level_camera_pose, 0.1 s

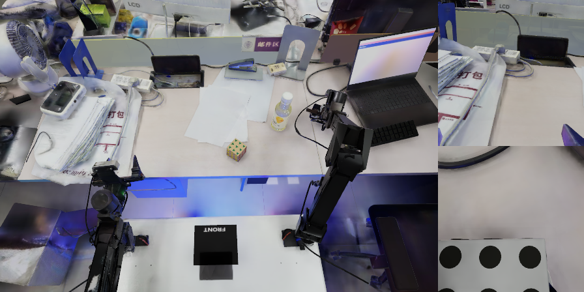R 428 913 639, 26 75 60, 92 -1 -39, 56. L -349 793 380, -7 7 100, 99 -9 7, 88. Camera 951, -2 88 48, 100 2 0
R607728410526575560592499461056 L413698345493507600599491507088

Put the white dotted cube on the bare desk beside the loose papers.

R605715403522575562595499468016
